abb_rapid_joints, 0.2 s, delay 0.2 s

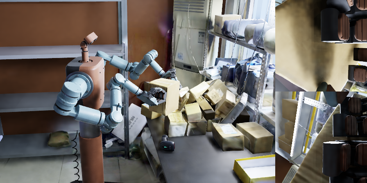R joints 152 -113 26 92 3 -110 30, 486 -64 394, 56 49 66, -50 -43 75, 0, tips -72 -84 97, -68 -95 101, -40 -87 81, -14 -82 62, 5 -89 44. L joints -152 -81 -66 87 -26 -93 75, 558 96 369, -14 -99 7, 42 -13 -90, 38, tips -75 80 103, -74 121 111, -56 144 113, -12 83 62, 8 92 53. Torso joints 186. Base. Head 0 50. Camera 457 -1671 966, -7 94 -34, 100 8 0
T_ROB_R: MoveAbsJ [152.0,-113.4,25.9,91.7,3.3,-110.3,29.9], vmax, fine, tool0;
T_ROB_R: g_MoveTo 0.0;
T_ROB_R: Set_thumb [-71.6,-83.7,96.7];
T_ROB_R: Set_index [-67.5,-95.4,101.1];
T_ROB_R: Set_middle [-39.6,-87.4,80.6];
T_ROB_R: Set_ring [-14.1,-81.8,62.5];
T_ROB_R: Set_little [5.0,-89.5,44.2];
T_ROB_L: MoveAbsJ [-152.0,-81.1,-65.8,86.7,-26.3,-92.6,74.6], vmax, fine, tool0;
T_ROB_L: g_MoveTo 37.5;
T_ROB_L: Set_thumb [-75.2,80.0,103.5];
T_ROB_L: Set_index [-74.5,120.9,110.7];
T_ROB_L: Set_middle [-56.2,143.9,112.6];
T_ROB_L: Set_ring [-12.1,82.7,62.1];
T_ROB_L: Set_little [8.3,91.8,53.0];
Set_torso [185.8];
Set_base [0.0,0.0,0.0];
Set_head [0.0,50.0];

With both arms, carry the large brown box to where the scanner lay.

T_ROB_R: Set_thumb [-70.8,-83.2,97.0];
T_ROB_R: Set_index [-67.3,-94.9,100.7];
T_ROB_R: Set_middle [-39.6,-87.2,80.4];
T_ROB_R: Set_ring [-14.1,-81.5,61.7];
T_ROB_R: Set_little [5.0,-89.5,44.3];
T_ROB_L: g_MoveTo 36.7;
T_ROB_L: Set_thumb [-75.0,79.9,103.5];
T_ROB_L: Set_index [-74.2,120.2,110.4];
T_ROB_L: Set_middle [-56.0,143.4,112.5];
T_ROB_L: Set_ring [-12.1,82.6,61.9];
T_ROB_L: Set_little [8.3,91.8,52.9];
Set_base [4.7,-19.0,-1.8];
Set_head [0.0,49.9];
